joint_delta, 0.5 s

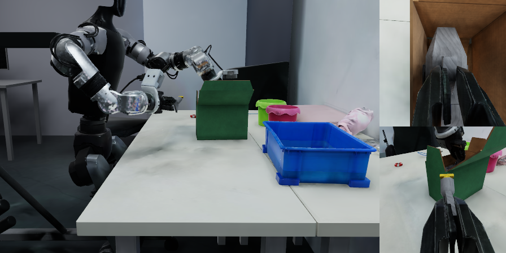R joints -3 -76 40 2 68 -45 44, 231 -160 144, 55 83 -8, 84 -55 -1, 5. L joints -76 3 -13 44 -73 56 64, 406 12 109, 53 3 -85, 7 -100 1, 12. Camera 307 -1138 272, -2 98 -20, 100 2 0

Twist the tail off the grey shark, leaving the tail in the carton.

R500500500500500500500495 L514495474521530469454488
